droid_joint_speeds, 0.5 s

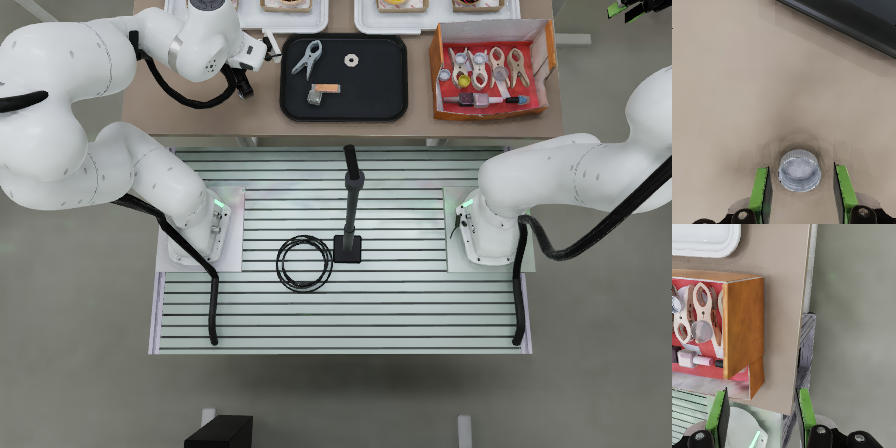R joints 17 -25 -50 -124 1 98 -30, 366 -620 235, 0 38 -93, 3 -93 -38, 51. L joints -38 -29 14 -167 11 139 29, 294 267 27, 0 0 -100, -88 -48 0, 47. Camera -315 8 1108, 22 1 -98, 1 -100 -1

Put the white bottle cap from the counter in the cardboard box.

[0.00, 0.00, 0.00, 0.00, 0.00, 0.00, 0.00, 0.42, 0.00, 0.06, 0.01, -0.02, 0.00, 0.08, 0.00, 0.47]
